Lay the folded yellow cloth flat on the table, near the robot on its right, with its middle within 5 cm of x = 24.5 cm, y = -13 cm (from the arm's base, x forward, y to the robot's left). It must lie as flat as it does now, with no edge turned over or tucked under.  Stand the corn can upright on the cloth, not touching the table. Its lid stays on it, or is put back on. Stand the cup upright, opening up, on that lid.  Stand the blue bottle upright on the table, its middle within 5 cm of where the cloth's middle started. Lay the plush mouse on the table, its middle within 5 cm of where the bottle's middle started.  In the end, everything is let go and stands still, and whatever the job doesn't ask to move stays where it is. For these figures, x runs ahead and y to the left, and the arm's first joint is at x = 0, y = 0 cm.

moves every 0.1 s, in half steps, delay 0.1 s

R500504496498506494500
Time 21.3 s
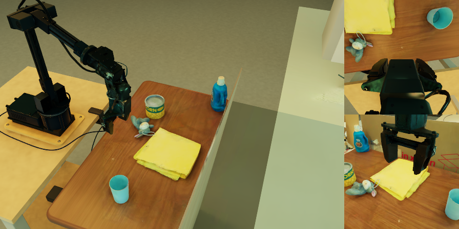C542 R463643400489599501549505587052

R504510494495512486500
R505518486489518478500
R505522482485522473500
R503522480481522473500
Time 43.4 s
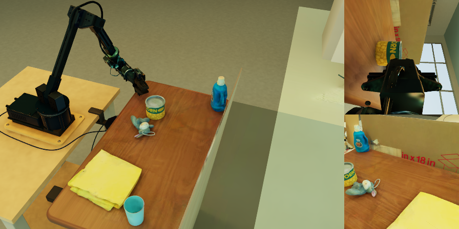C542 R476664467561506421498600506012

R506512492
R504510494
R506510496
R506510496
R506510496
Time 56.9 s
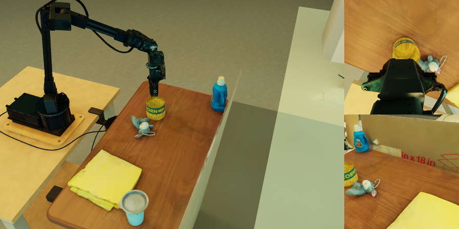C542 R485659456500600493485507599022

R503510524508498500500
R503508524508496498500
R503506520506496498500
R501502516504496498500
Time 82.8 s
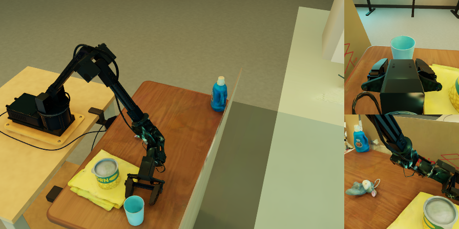C542 R478671364476535410597499474051

hold
hold
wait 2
R497500486502498502500
R495504470
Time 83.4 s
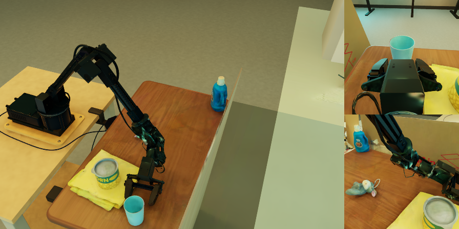C542 R478671364476535410596499474051

R492504466
R491506470
R495504476
R497504478
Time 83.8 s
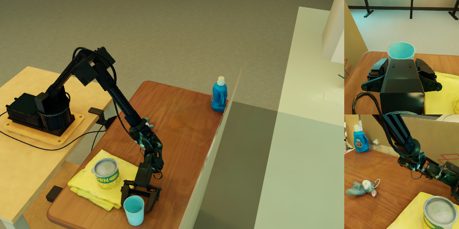C542 R476671358475534409596499473051

R499504486502496500495
R502504494504496502495
R502504500504498502492
R502506502504498500492
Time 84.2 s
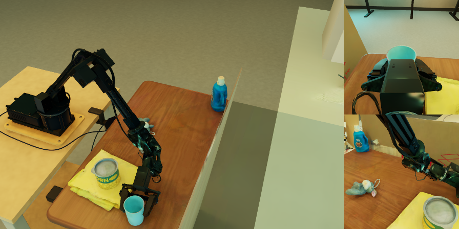C542 R476671356475534409596500473047

R502504502502498500492
R504502500502498500495
R502504500502498500495
R500484502502500498506
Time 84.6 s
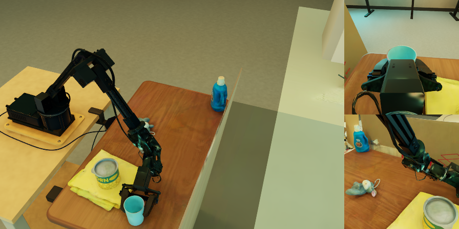C542 R476671356475534409596500474045

R496466504
R496456502
R496450500498504498500
R496466500
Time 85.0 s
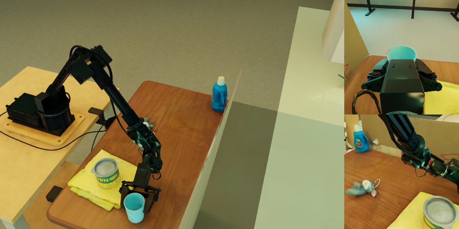C542 R476667356476535409597501475046

R496482500
R496490500
R496492500
R496492500
R496492500
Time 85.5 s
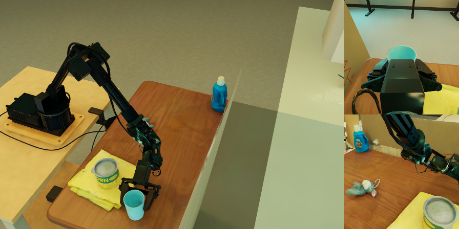C542 R476665356476535410597500474046

R498494500
hold
hold
hold
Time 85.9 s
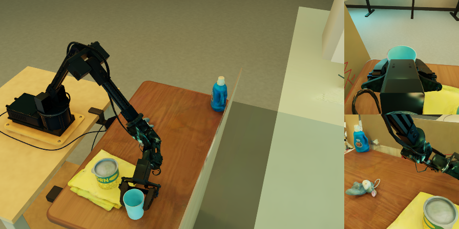C542 R476664356476535410597500474046

R491486514500500498500
R485470529
R468452550500498496500
R457442566498496494500
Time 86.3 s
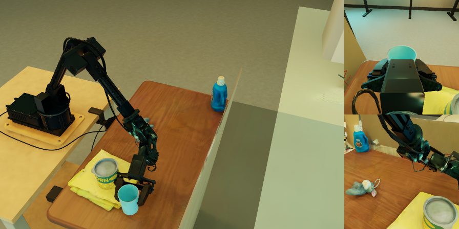C542 R472661359474536410596501472046

R459446570498494494500
R467454564498494494500
R469460560498496496500
R486474539
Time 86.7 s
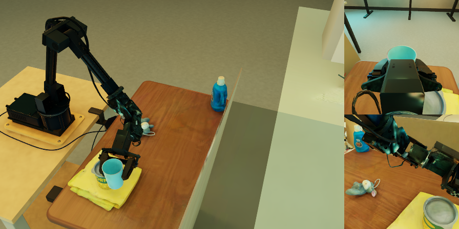C542 R462652371475535410596499474046

R484480539500494496500
R472482549
R468480554
R484482539498496494500
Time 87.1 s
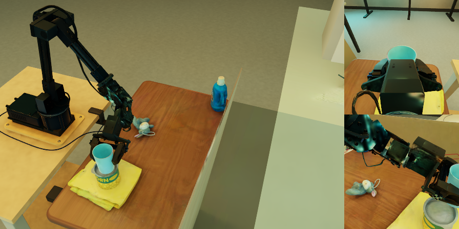C542 R456648379476536410597499474046

R495506522498494496500
R503526512
R504534510
R508528508502492504500
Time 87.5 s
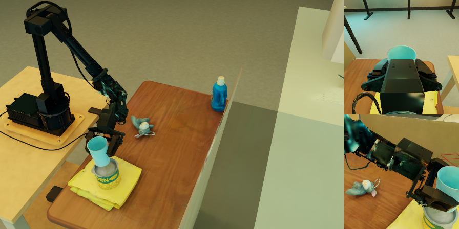C542 R453648383477536409596494473046

R508526506502492504500
R508522506500494502500
R510518506500494502500
R510518506502494502500
